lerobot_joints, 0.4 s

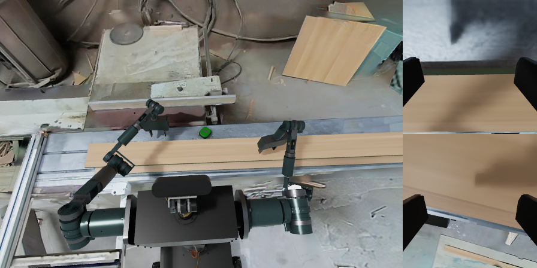R joints -78 66 108 -116 30 132 -15, 398 -454 123, 2 6 -100, 22 -97 -6, 80. L joints -138 -99 135 -53 -31 100 -39, 568 187 69, -12 0 -99, -4 -100 0, 80. Camera -120 -41 1328, 47 -3 -88, -6 -100 0
{"right_j1.pos": -77.6, "right_j2.pos": 66.1, "right_j3.pos": 107.6, "right_j4.pos": -115.5, "right_j5.pos": 30.1, "right_j6.pos": 131.7, "right_j7.pos": -15.0, "right_grip.pos": 100, "left_j1.pos": -137.8, "left_j2.pos": -98.6, "left_j3.pos": 134.7, "left_j4.pos": -53.3, "left_j5.pos": -31.1, "left_j6.pos": 99.9, "left_j7.pos": -38.7, "left_grip.pos": 100}

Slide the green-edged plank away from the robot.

{"right_j1.pos": -82.0, "right_j2.pos": 63.1, "right_j3.pos": 111.9, "right_j4.pos": -116.9, "right_j5.pos": 36.6, "right_j6.pos": 130.1, "right_j7.pos": -22.8, "right_grip.pos": 100, "left_j1.pos": -137.8, "left_j2.pos": -98.0, "left_j3.pos": 136.8, "left_j4.pos": -52.4, "left_j5.pos": -32.9, "left_j6.pos": 98.3, "left_j7.pos": -39.4, "left_grip.pos": 100}
